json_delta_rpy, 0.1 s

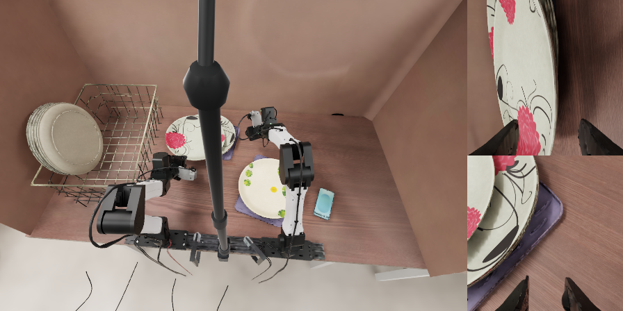R 526 -74 95, 50 46 -74, 53 -83 -16, 21. L 337 218 81, 80 -25 -55, -53 13 -84, 42. Camera -180 -30 964, 54 2 -84, 8 -100 2

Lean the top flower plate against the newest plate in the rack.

{"right": {"position": {"x": 0.9, "y": 0.7, "z": 0.3}, "rotation": {"roll": 0.0, "pitch": 0.1, "yaw": -0.2}}, "left": {"position": {"x": -0.4, "y": 0.2, "z": -0.1}, "grip": 0.43}}
